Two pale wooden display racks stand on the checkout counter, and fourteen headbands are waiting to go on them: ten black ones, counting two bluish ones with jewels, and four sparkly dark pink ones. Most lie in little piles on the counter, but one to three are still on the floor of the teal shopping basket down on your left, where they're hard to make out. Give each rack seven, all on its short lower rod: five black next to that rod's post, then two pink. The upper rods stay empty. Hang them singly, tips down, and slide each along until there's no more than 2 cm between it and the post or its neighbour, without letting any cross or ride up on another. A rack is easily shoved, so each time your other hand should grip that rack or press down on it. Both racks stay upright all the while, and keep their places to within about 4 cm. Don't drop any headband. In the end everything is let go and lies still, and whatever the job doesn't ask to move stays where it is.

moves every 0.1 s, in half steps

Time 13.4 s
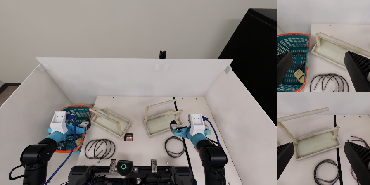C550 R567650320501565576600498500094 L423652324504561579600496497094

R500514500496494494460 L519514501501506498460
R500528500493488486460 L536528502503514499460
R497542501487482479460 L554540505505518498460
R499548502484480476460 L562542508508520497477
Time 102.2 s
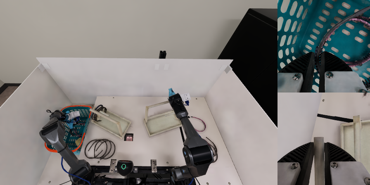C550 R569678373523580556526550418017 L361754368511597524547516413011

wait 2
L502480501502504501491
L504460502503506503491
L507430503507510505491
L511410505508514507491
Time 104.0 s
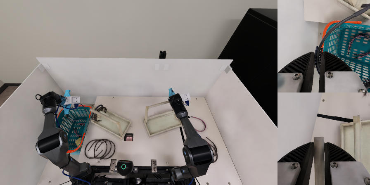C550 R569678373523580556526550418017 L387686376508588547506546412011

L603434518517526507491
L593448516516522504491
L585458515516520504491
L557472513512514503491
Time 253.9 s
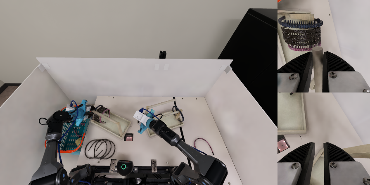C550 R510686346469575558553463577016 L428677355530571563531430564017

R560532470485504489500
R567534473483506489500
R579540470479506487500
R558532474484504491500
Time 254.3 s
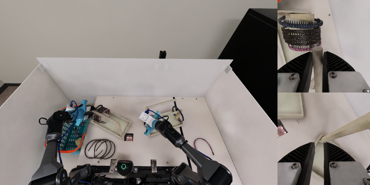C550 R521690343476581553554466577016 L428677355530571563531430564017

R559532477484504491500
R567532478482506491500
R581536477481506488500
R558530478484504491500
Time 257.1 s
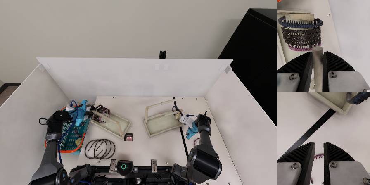C550 R600714332507599508566489575016 L428677355530571563531430564017

R555520481487500499500
R563522478486500498500
R576526477484502498500
R556522480488500497500
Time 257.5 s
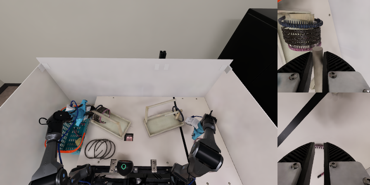C550 R611717330510600502567492574016 L428677355530571563531430564017

R556522480487500499500
R562524480487500499500
R571524479486502498500
R554520479487500499500
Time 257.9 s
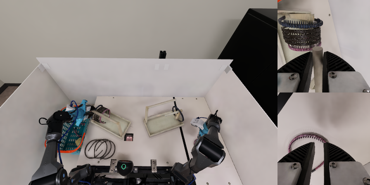C550 R622720327511599497568495573016 L428677355530571563531430564017

R544518481489500500500
R538518481491500501500
R534518481491500501500
R528516483491500501500
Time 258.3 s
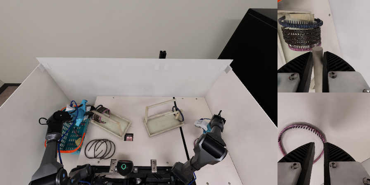C550 R629723326513599493569496572016 L428677355530571563531430564017

R522512488493498501500
R518510488493498501500
R513510488495498502500
R512510487495500502500
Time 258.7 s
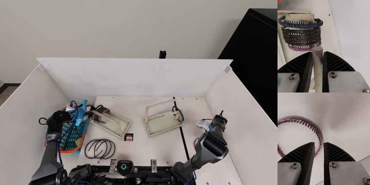C550 R633724325513599491569497572016 L428677355530571563531430564017

R512510487495500502500
R513510488493498501500
R508508490495498502500
R501506492
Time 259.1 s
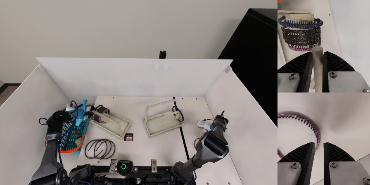C550 R635725324514599490570497572016 L428677355530571563531430564017

R497506492
R495506491
R495506491
R495506491
R494504493
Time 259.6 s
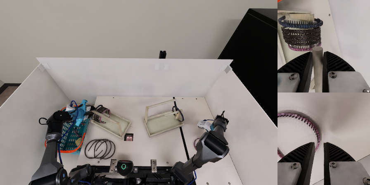C550 R635725324513599490569498572016 L428677355530571563531430564017

R495504496
R497502497
hold
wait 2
R501520498499500497500
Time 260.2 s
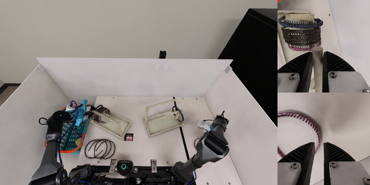C550 R635725323513599489569499572016 L428677355530571563531430564017

R504538495497502492500
R503542497499502493500
R505536504500502494500
R503524510
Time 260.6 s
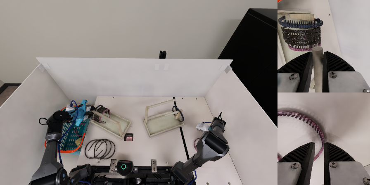C550 R635731321514598486570501572016 L428677355530571563531430564017

R503518510
R501514509
R501514507
R500512506
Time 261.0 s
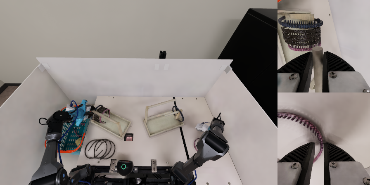C550 R635733321515598486570500572016 L428677355530571563531430564017

R500508506
R500508506
R500508506
R500508506
R500506506
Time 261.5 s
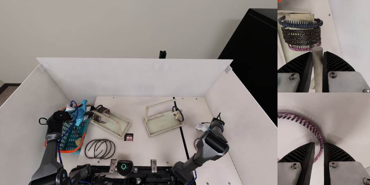C550 R635733321515598486570500572016 L428677355530571563531430564017

R500506506503498499485
R500506506503498499485
R496506500499500502495
R493506497
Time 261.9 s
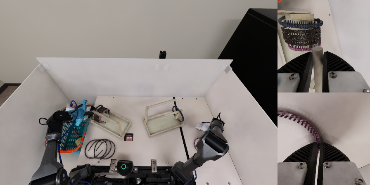C550 R636733323517598488569497572004 L428677355530571563531430564017

R491506496
R492506499
R492500499
R494492498
R494484498
R494474498
R496464498
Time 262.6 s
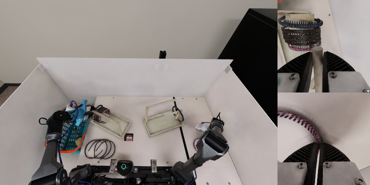C550 R635733322515598486569500572004 L428677355530571563531430564017

R503452503
R508438507506500496497
R511426511507500494497
R513438512507500494497
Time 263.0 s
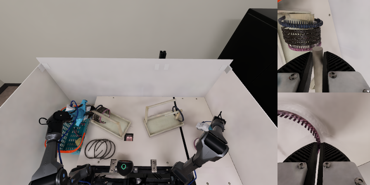C550 R634727321514598484570502572004 L428677355530571563531430564017

R513454512507500494497
R511468511507498494497
R511472509506500496497
R511472509506500496497
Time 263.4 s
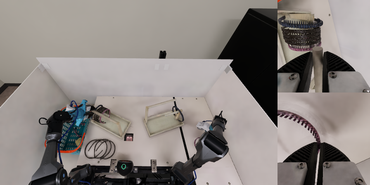C550 R634726321514598485570501572004 L428677355530571563531430564017

R511472509507500494497
R510476508506500496497
R507484505
R504492502
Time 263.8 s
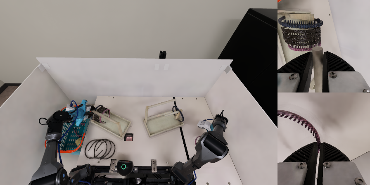C550 R635723323516598487569498572004 L428677355530571563531430564017

hold
hold
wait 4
R471494508504498500497
R442488515508496501497
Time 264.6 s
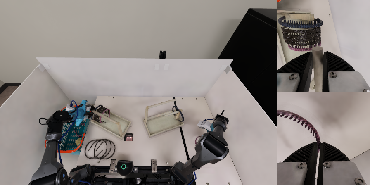C550 R634721323516598489569497572004 L428677355530571563531430564017

R445492512506496500497
R437494517508496501497
R429492516510496502497
R416490520512496503497
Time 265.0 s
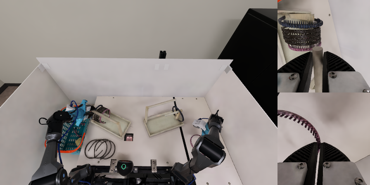C550 R623718324515599493567495574004 L428677355530571563531430564017

R437494517510498502497
R437494517510498502497
R430492519512496503497
R418490521514494503497
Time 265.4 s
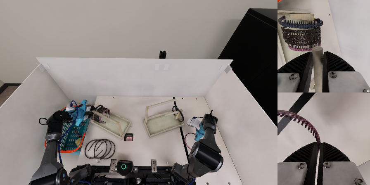C550 R611715327514599499565492576004 L428677355530571563531430564017

R435494517512496503497
R435494517512498503497
R428492518514496503497
R416488520516496504497
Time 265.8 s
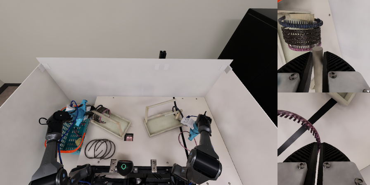C550 R600712329512599506562487577004 L428677355530571563531430564017

R435492517512498503497
R436492515512498503497
R429490516514496503497
R417488518517494505497
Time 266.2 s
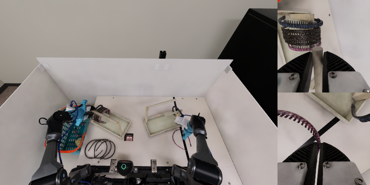C550 R588709331511598514560483578004 L428677355530571563531430564017

R434492514514496503497
R434492514513498505497
R427490514515496506497
R418486516517494507497
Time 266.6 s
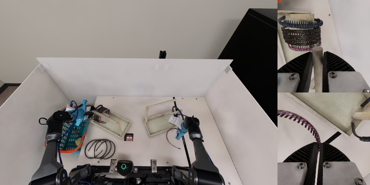C550 R577706333508597521557478579004 L428677355530571563531430564017

R434490514515496506497
R434490514515498506497
R426488513515496506497
R417486514517494507497
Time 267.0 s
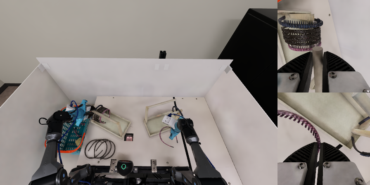C550 R564703335503596529555474579004 L428677355530571563531430564017

R437490511514496503497
R439490512516496504497
R433488511517494505497
R421486513519492506497
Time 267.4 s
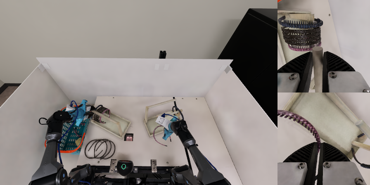C550 R552700335499593536553470579004 L428677355530571563531430564017

R438490514516496504497
R437488516515496506497
R430484517519494508497
R419480519520490508497
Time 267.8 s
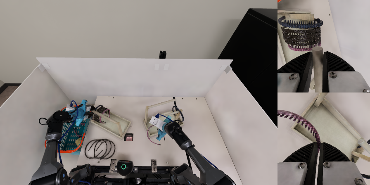C550 R541698336494590543551466579004 L428677355530571563531430564017

R434482518519494508497
R433478522518494509497
R424474527520492510497
R414470532521490511497
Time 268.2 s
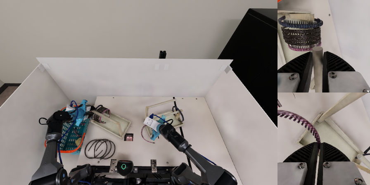C550 R530694338489586550549461578004 L428677355530571563531430564017

R430476528518492509497
R432474535519492512497
R427472541521492513497
R416466546523490514497
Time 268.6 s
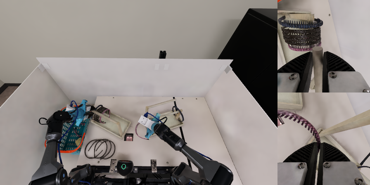C550 R520690342482581557548457576004 L428677355530571563531430564017

R431472537520492510497
R432474544520492510497
R429474551521490513497
R422470559522490515497
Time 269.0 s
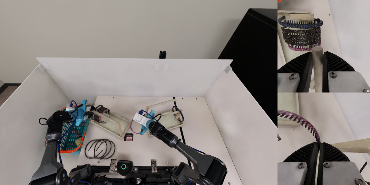C550 R511687349476574563548452574004 L428677355530571563531430564017

R437476543518490514497
R434480544517490516497
R429482551518488518497
R420482558520486521497
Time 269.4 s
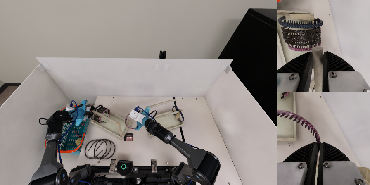C550 R502684356468566568548450572004 L428677355530571563531430564017

R417484561519484527498
R415488560519482532498
R432490546515484528498
R428496538513480531498
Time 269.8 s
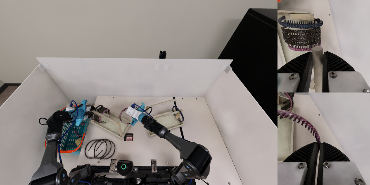C550 R491684365455555570550450571004 L428677355531571563531430564017

R423500535512478535498
R417512529509474541498
R416520520507472542498
R415534506506470543498
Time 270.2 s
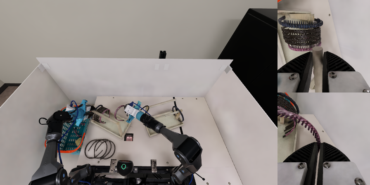C550 R480687371437541566551457575004 L428677355531571563531430564017

R415546496504468543498
R441536491503476529498
R453534487503480525498
R459532485504482523498
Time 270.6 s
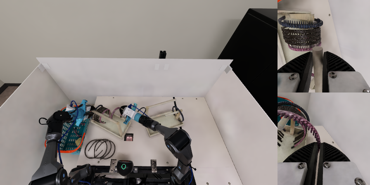C550 R470694371424529558547464580004 L428677355531571563531430564017

R457536484503482525498
R467530485501486520498
R476526486500490515498
R479520487501492513498
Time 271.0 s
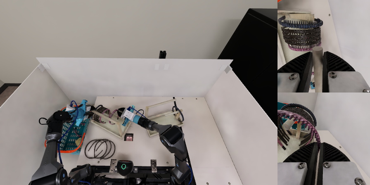C550 R466699369418522553545467583004 L428677355531571563531430564017

R481518488501492513498
R482516486502492512498
R484512487502492512498
R484510487503492510498
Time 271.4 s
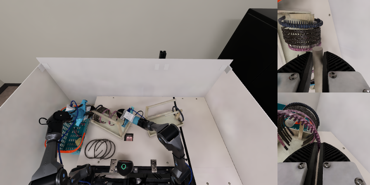C550 R464703369416519551544469584004 L428677355531571563531430564017

R483510489503494510498
R483508489501494509498
R487502490501494509498
R489496491501496509498
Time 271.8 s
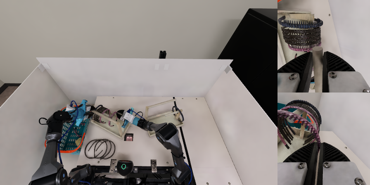C550 R463705368415518550543470585004 L428677355531571563531430564017

R490492492501496507498
R490490492501496507498
R490492492501496507498
R490492492502496505498
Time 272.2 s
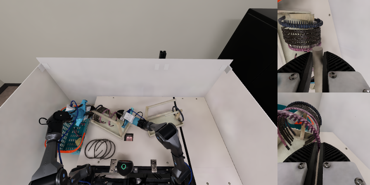C550 R463705368415516549543470585004 L428677355531571563531430564017

R491494494
R493496495
R495498496
R497500497
